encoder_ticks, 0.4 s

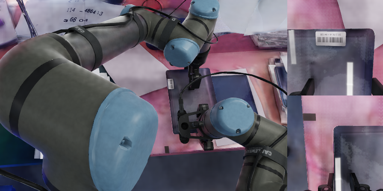R joints -27 -64 -155 -45 76 -31, 288 -173 73, 27 1 -96, 96 5 27, 27. L joints -121 -123 -88 -63 86 236, 480 -162 64, -8 0 -100, 100 5 -8, 85. Camera 19 11 826, 46 -1 -89, -2 -100 0
1739,1321,289,1533,2918,1695,27,671,647,1052,1332,3024,4732,85

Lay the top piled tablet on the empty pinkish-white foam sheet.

1744,1306,299,1548,2918,1669,26,690,667,1022,1339,3021,4722,84
